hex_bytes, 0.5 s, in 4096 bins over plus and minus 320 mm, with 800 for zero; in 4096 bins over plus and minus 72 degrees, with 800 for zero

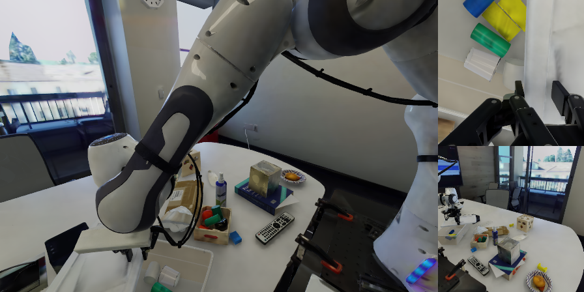R -223 459 334, 0 100 0, -99 0 -12, 37. Camera 590, 0 37 93, 100 0 0

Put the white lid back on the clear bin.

8008017FD7FF8037FAE75
